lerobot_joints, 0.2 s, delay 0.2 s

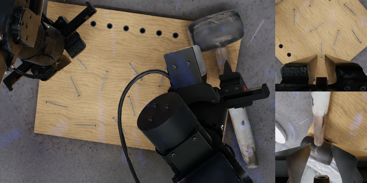R joints 37 115 60 -12 34 8, 372 -89 75, 55 -25 -80, -25 86 -44, 37. L joints -10 138 103 -64 12 -47, 398 142 57, -21 -19 -96, -62 78 -1, 14. Camera 428 4 708, -14 5 -99, -2 -100 -5
{"right_j1.pos": 37.0, "right_j2.pos": 114.7, "right_j3.pos": 59.5, "right_j4.pos": -12.3, "right_j5.pos": 33.5, "right_j6.pos": 7.7, "right_grip.pos": 44, "left_j1.pos": -10.1, "left_j2.pos": 137.7, "left_j3.pos": 103.3, "left_j4.pos": -64.3, "left_j5.pos": 12.4, "left_j6.pos": -47.0, "left_grip.pos": 17}

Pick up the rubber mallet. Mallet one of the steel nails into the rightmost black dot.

{"right_j1.pos": 36.9, "right_j2.pos": 115.2, "right_j3.pos": 59.6, "right_j4.pos": -12.8, "right_j5.pos": 34.3, "right_j6.pos": 7.2, "right_grip.pos": 43, "left_j1.pos": -10.1, "left_j2.pos": 138.4, "left_j3.pos": 103.8, "left_j4.pos": -65.8, "left_j5.pos": 12.7, "left_j6.pos": -47.1, "left_grip.pos": 15}
